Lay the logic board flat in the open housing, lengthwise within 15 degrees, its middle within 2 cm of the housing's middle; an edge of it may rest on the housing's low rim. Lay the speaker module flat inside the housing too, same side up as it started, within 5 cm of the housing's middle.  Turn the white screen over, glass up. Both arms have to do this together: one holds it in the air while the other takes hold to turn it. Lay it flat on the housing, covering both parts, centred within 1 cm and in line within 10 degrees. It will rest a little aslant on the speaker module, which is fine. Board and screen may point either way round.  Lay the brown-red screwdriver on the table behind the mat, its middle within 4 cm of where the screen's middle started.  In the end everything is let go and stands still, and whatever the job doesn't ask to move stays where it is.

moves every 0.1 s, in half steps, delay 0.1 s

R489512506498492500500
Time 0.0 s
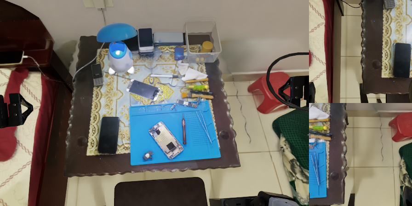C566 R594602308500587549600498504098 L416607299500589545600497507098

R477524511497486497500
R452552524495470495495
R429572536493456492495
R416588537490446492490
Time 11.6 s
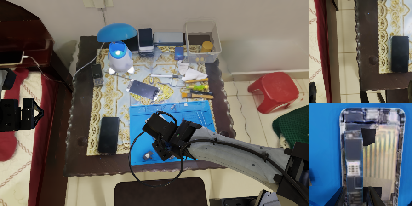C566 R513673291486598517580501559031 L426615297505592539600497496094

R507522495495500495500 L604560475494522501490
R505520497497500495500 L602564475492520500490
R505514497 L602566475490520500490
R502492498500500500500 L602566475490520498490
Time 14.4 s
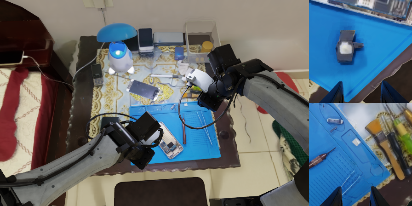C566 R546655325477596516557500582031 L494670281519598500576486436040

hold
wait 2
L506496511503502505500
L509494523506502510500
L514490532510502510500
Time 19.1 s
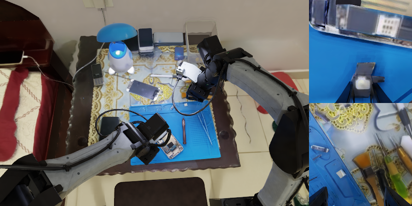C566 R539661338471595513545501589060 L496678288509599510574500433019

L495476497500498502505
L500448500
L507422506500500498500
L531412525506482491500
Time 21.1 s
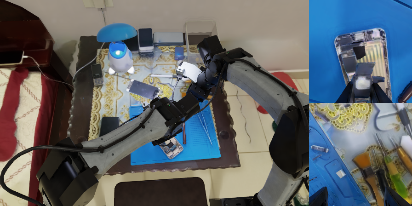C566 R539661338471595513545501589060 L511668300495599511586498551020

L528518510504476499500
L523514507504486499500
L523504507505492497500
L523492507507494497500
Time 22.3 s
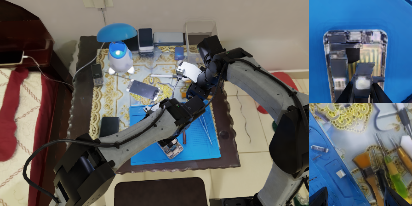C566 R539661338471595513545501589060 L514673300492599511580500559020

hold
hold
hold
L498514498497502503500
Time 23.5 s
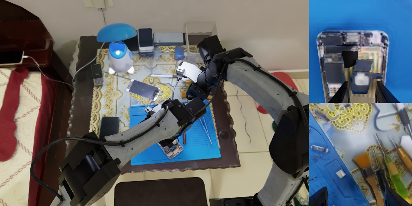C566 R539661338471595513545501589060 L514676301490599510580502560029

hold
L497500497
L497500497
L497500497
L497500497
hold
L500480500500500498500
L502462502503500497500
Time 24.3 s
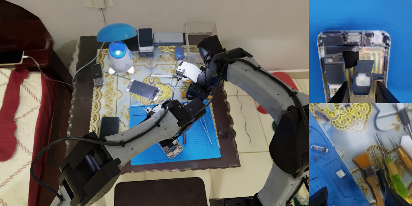C566 R539661338471595513545501589060 L514676300490599510580502560029

L503410505509498488500
L504356509514498481500
L483346511526508465500
L461364512535516452500
R483502504500498500500 L417406496533524454500
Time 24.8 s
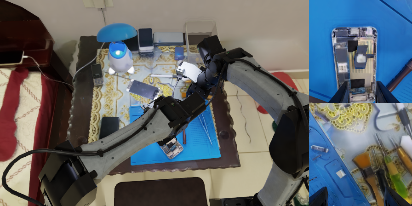C566 R539661338471595513545501589060 L512657300506597522581482555029

R468506507 L391442491527528461500
R429508517502494500508 L388464486522534464500
R393510522504492501508 L398470480522538464500
R364512524504490501510 L412472479520540465500
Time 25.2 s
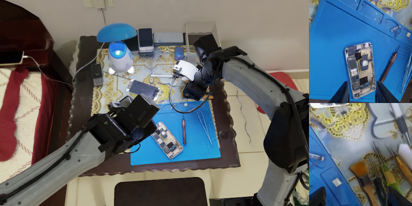C566 R534663342471595514544500590065 L494649300527589537579457543029

R360514523502492500506 L425472478520540465500
R375520520500496500508 L447474480515538468500
R388526517500496500505 L461476479513536470500
R419538505 L483478482509532475500
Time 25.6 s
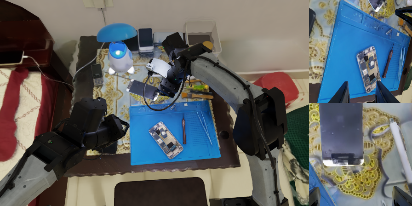C566 R510667348469594514538499593078 L478645299547578542575440527029

R446548494498498500500 L493480484509526479500
R469540491 L504482489505520485500
R479530491 L508486491503514488500
R485518486 L508490493500510492500
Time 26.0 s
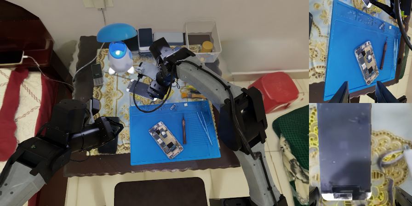C566 R504673349469594514537499593078 L476644298555573540574435519029

R487516483 L505490495500506492500
R490516479 L505492497499504494500
R490516479 L502492498499504494500
R490516479 L502492498
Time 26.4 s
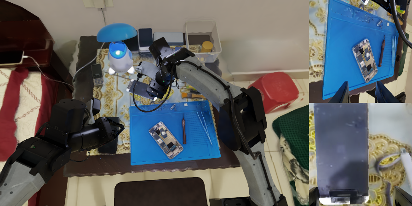C566 R504673350468594515538498593078 L477643297557572539573434517029

R490516479 L502494498
R492516482 L502496498
R497512487
R501508494
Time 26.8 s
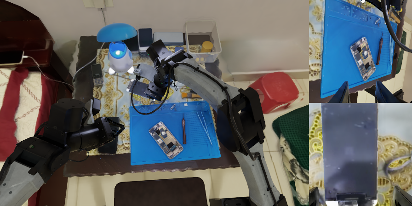C566 R502674347469594513537499593078 L477643297559572538572432516029

hold
hold
hold
R500504500
R500510498
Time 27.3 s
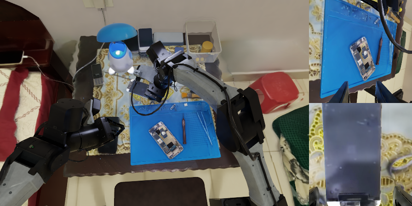C566 R503675347469594513537499593078 L477643297559571538572432516029

R503516497498500498500
R503516495497500497500
R501516494
R501512496
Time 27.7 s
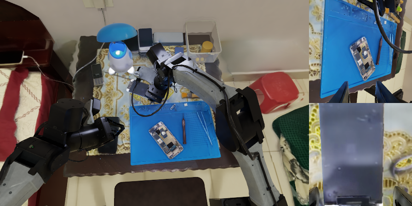C566 R503677347470595512537500593078 L477643297559571538572432516029

R501506496
R498504498
R498504498
R498504498
R498504498
R498504498
R500504498
R498504498
R500504498
R500504498
R500504498
R500504498
R500504498
R500504498498498498494
R500502498498498498494
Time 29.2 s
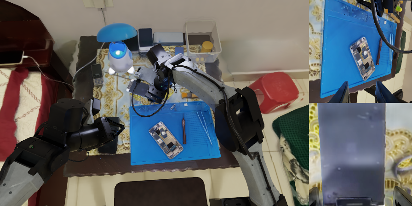C566 R503678346470595512537500593077 L477643297559571538572432516029

R500502500498498498488
R502502500498500500488
R502502500498500500488
R502502500498500500488
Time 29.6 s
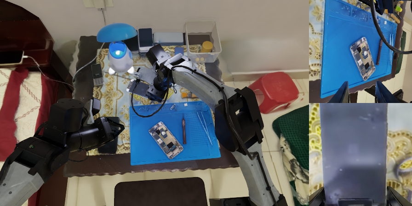C566 R503678346470595512537500593061 L477643297559571538572432516029

R502502500498500500488
R502502500498500500494
R502502500500500500494
R502486500500500500494
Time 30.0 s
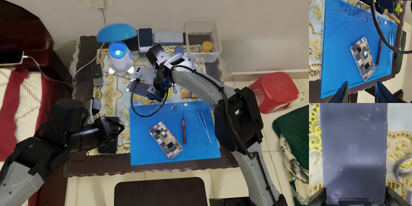C566 R503678346470595512537500593060 L477643297559571538572432516029

R502472500500500500504
R500428500505500503500
R495386503511500506500
R493370486504508528500
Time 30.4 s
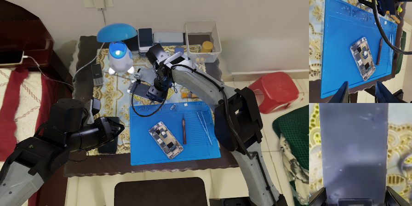C566 R505677343474596506537504593060 L477643297559571538572432516029

R485358474502516549500
R486354450494522566500
R487354436486526575500
R495364429480528575500 L504494501505502495500
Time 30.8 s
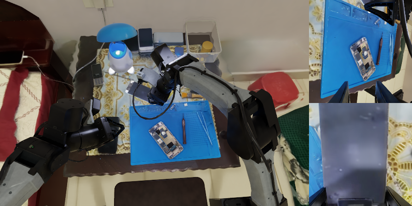C566 R503669337458591506541513590060 L477643297559571538572432516029

R498374424475528576500 L506488501509506488500
R497378418473526576500 L513482499516514475514
R498378416469526575500 L519486488518524465514
R498382414467524575500 L527486479520534457518
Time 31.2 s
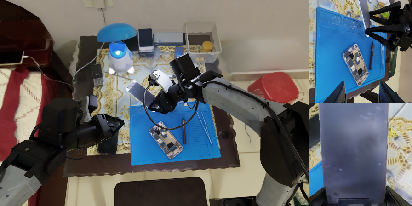C566 R503658324428569505544540580060 L477638300566560545565424506042

R502386415465524574500 L532482474522540454512
R507392411462524572500 L535478469523544452517
R509398410457522568500 L537478463521546451512
R510402408455522566500 L537484463517546450517
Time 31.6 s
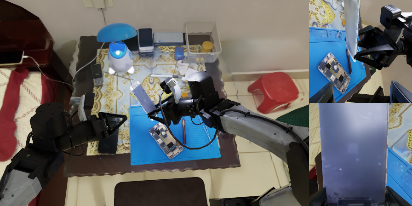C566 R503648312408539511535563570060 L481631302584531545544413477064

R510408406453520566500 L535496461510546453512
R508414408452518561500 L535506461502546453517
R510422418453518555500 L533512462497546456512
R512430443459520546500 L548520469480538469508
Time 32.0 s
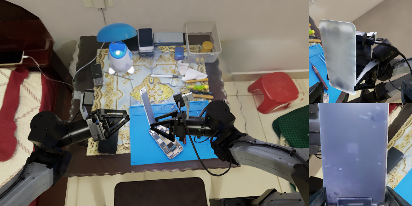C566 R503639297401509514515582556060 L486623301595494530513418444087

R513432460468520542500 L564526477465530482500
R513438478478518534500 L577512486471520492500
R511444486486516528500 L580498501484510497500
R511450496493512521500 L568492515492502498500
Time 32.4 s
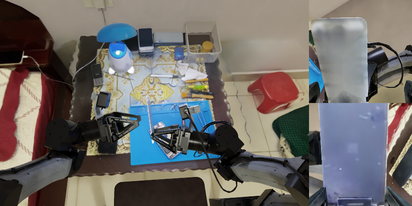C566 R503635291402498520506591542060 L496625298598491517500411454089

R511454498501510516500 L557494519
R510456500503508513500 L541500519
R511458498506504511500 L532502515
R508456491508500512500 L525500507
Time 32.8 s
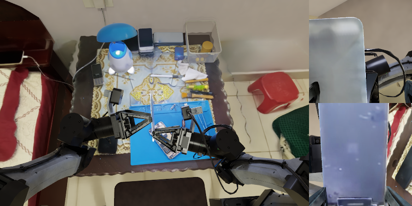C566 R504635292403496525506592538060 L502625300598491519501410456089

R507456487510498512500 L522500501
R505458487510496510500 L520502500
R503470488507496506500 L516504499
R500484492505498503500 L515506499
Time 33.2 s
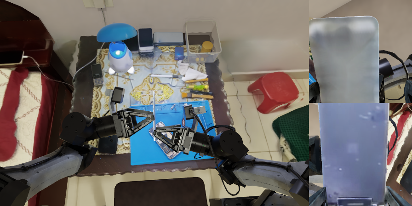C566 R504630291403491524502591541060 L503624301598491520500410456089

R500496498 L512506501
R501504504 L510506500
R501504504 L506502501
R501502504
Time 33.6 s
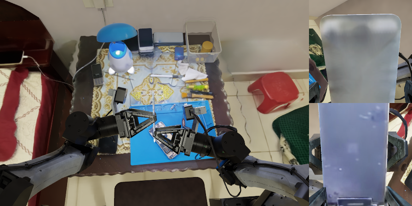C566 R504629290403490524501591542060 L505625300598491518500410456089

R501504504
R502502502
R502504502
R502504502
R500504502
R500504502
R500504502 L498500498496500499500
R500504502 L497500495494500499500
R499502504 L497500495494500499494
L497500495494500499494
L497500495494502499488
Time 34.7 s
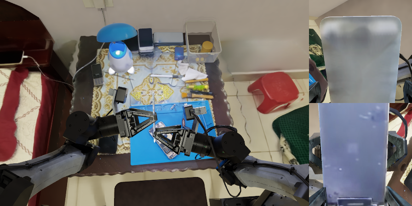C566 R504629290403490524501591542060 L505625301598491519500410456084

L497500495494502499488
L497500495496502499488
L497500495498500500488
L497500495500500500488
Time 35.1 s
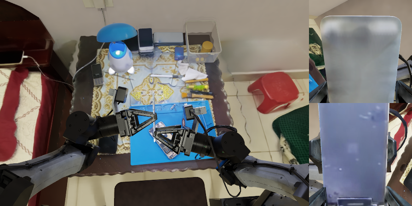C566 R504629291403491524502591542060 L505625301598491519500409458065

L497500495500500500488
L497500495500500500488
L497500495500500500494
L497502495500500500494
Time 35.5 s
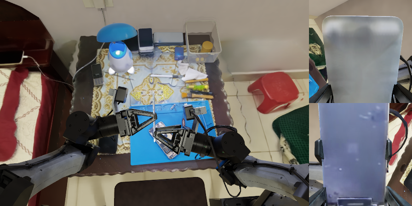C566 R504629290403490524501591542060 L505625301598491519500409458060

L499500496500502500494
L498500498500502500504
R502500502498500500525
R502500502498500500525
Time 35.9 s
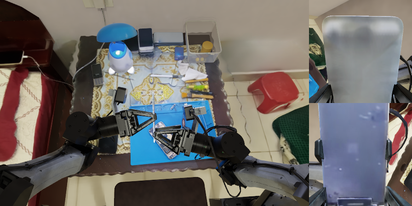C566 R504629290403491524501591542065 L505625301598491519500409458060

R502498500500500502514
R500496500
hold
hold
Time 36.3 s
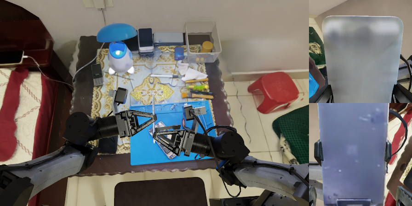C566 R504629290403491524502591542084 L505625300598492519500409459060

hold
hold
R517502496
R535504491
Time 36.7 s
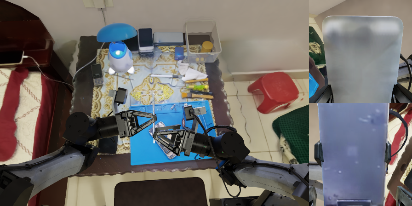C566 R504629290403490524501591542084 L505625300598492518500409459060

R573512483 L484502499
R604512471 L466506495
R602512475498498481500 L473524494488490518500
R583518477492498461500 L489540494474482535500
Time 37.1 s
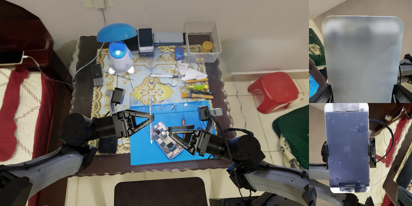C566 R517632292405494530506592538084 L502626300598493519501408460060

R569502482502496453494 L506534493482474543500
R562484497516496452494 L515528505494470546500
R556476514524496448492 L522528519495466550500
R557480521524496444494 L521524533497464553500
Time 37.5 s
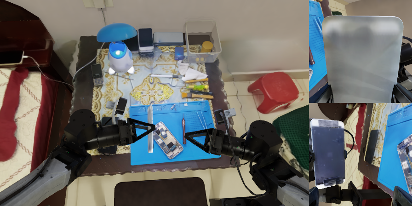C566 R531640290409529530535592516077 L502636295594524524528405486060

R559486529525498442493 L519522537497462553500
R563494538523500440495 L517524536492462554500
R569506542518502434494 L517530534488460555500
R573512542513504431500 L517540536484460556500
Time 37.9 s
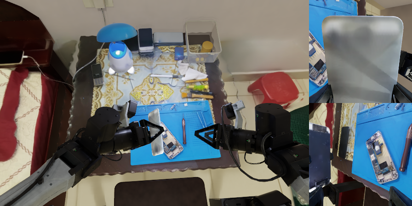C566 R540641292423557529562577513068 L506642294578554531556417501060

R575514543511506431494 L515548534479458557500
R579516544507508430495 L514548532479458557500
R583520543503510429493 L514544530480458555500
R584520539499510428495 L514542528480458553500
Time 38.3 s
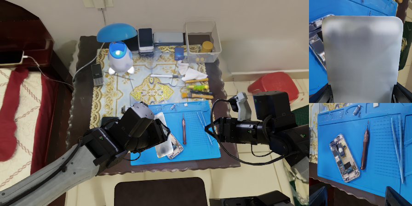C566 R551644297448580530585552509060 L509650295552581529578442523060

R582518536499510430495 L515544526480458553500
R575516533498508434500 L518546522480458553500
R564510526498506442500 L516546520480460553500
R555506520498504451500 L516544520480460553500
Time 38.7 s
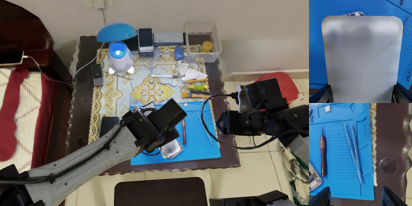C566 R563649303483595527598518500054 L512658295515597518586478546060

R542500515500502463500 L517552518487468542500
R530498511502500472500 L517564516494474529500
R517494506502498482500 L506568510498484518500
R508492502502498490500 L501566506501490515500
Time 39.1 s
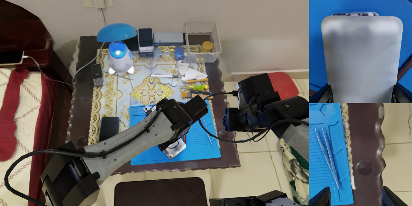C566 R569650304497597526600504497054 L515666296498599510582496558060

R502492500501496494500 L495552503504496511500
R500492500501496496500 L490548500501498513500
R498492500 L483542494499498514500
R498492500 L483538494499500514500
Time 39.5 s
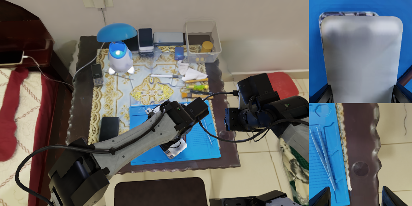C566 R570650305500597526600501497054 L517670298498599511580495560060

R498494500 L483536494499500514500
L483534494499500514500
L483534494499500514500
L483534494499500514500
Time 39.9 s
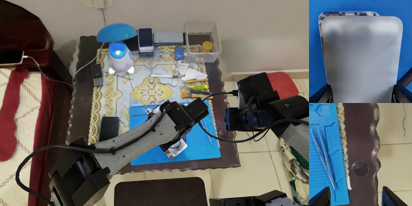C566 R569650305500596526600500498054 L516671298497599511580496560060

L487528495499500512500
L492516498500500508500
L496504499
hold
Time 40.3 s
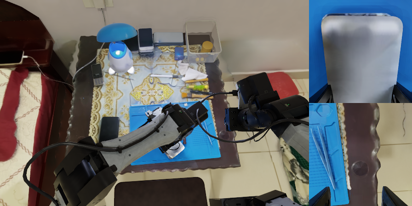C566 R569649305500596526600500498054 L515674297493599511580499560060

hold
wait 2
L500506500
L498512498498500502500
L497512497
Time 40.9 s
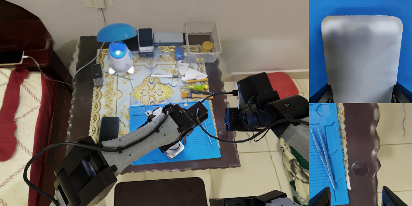C566 R569649305500596526600500498054 L515674297492599511580500560060

L497510497
L498506498498500502522
L500500500500500500522
L502500500500500500513
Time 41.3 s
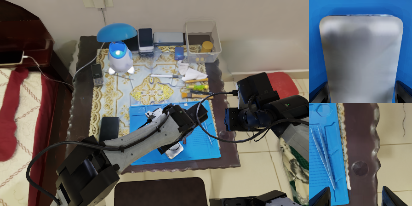C566 R569649305500596526600500498054 L514676297491599510580501560075

hold
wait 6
L503480503501500496500
L503460503
R484506501500500500495 L501418504506500491500
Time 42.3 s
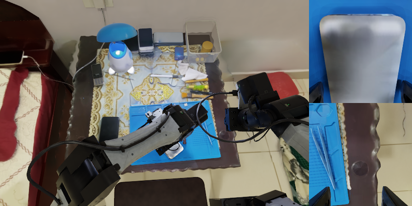C566 R569649305500596526600500498054 L514676297490599510580502560081

R467510501500500500495 L502378509512500484500
R430524503500502500491 L459374508516514485500
R404538508500506500493 L424378510517528485500
R388546508500510500491 L383408501515540495500
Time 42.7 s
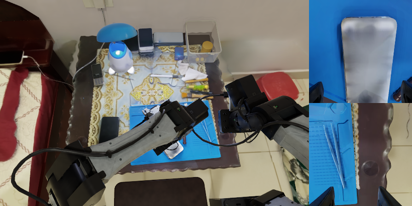C566 R561651304499596526600500504045 L511664295492599512582499558081

R386548508500514500494 L362440505514544503500
R395550510502516500492 L357458500512548509500
R404552508502516500495 L357460498512552511500
R438558505500516498500 L367462498510552508500
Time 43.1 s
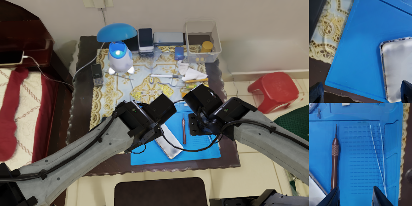C566 R538660304499597525600500505033 L487654294495598519591497540081

R460562504502516498500 L376466498509550508500
R487552503502514498500 L397474496506546510500
R501546496498510498500 L415480496505542507500
R514540491497508495500 L440486495503534505500
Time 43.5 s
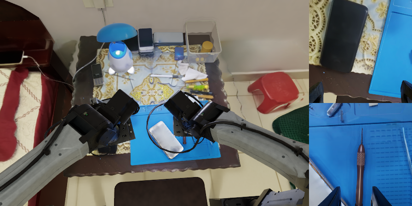C566 R531665306497596528600502502033 L470650295495597522597499525081

R517536489495506493500 L456490495503526503500
R517530489495506493500 L477494493502518500500
R517528489495504493500 L487496495502512498500
R515528489495504493500 L493496496500508498500
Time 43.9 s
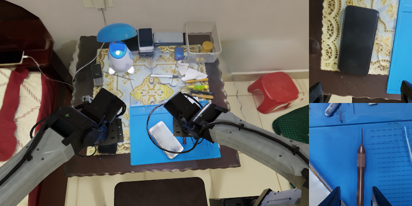C566 R531666306497596528600503501033 L464649294494597523599502514081

R515528489495504493500 L493496496501506496500
R512522492497504495500 L493496496
R509512496 L493496494
R504504499 L497496495
